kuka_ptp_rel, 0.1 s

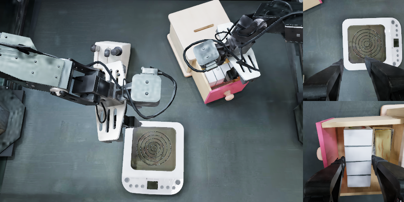R joints -27 -4 33 10 54 -52, 123 -167 88, -6 16 -99, 94 34 0, 37. L joints -5 -5 20 4 46 -8, -26 48 183, 0 -49 -87, -100 0 0, 32. Camera -209 11 777, 34 1 -94, 1 -100 -1

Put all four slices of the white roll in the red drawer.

R: PTP_REL {A1 0.04, A2 -0.03, A3 0.02, A4 -0.13, A5 -0.06, A6 0.19}
R: GRIP(49.3)
L: GRIP(31.5)
